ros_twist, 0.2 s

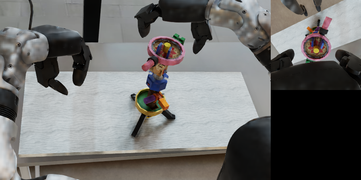R 350 30 312, -9 2 -100, 37 93 -2, 89, tips -28 45 125, -27 147 117, -53 60 56. L 274 218 266, -26 -17 -95, 73 -68 -7, 22, tips 2 67 127, 1 96 130, 42 40 58. Camera -135 202 780, 61 -16 -78, -8 -99 14

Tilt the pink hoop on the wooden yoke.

right_twist: {linear: {x: 0.001, y: 0.000, z: -0.023}, angular: {x: 0.00, y: 0.00, z: 0.00}}
right_gripper: {position: 0.094}
right_thumb: {thumb_x: 0.000, thumb_y: 0.000, thumb_z: 0.000}
right_index: {index_x: 0.000, index_y: 0.000, index_z: 0.000}
right_middle: {middle_x: 0.000, middle_y: 0.000, middle_z: 0.000}
left_twist: {linear: {x: 0.000, y: 0.000, z: 0.000}, angular: {x: 0.00, y: 0.00, z: 0.00}}
left_gripper: {position: 0.027}
left_thumb: {thumb_x: 0.000, thumb_y: 0.000, thumb_z: 0.000}
left_index: {index_x: 0.000, index_y: 0.000, index_z: 0.000}
left_middle: {middle_x: 0.000, middle_y: 0.000, middle_z: 0.000}
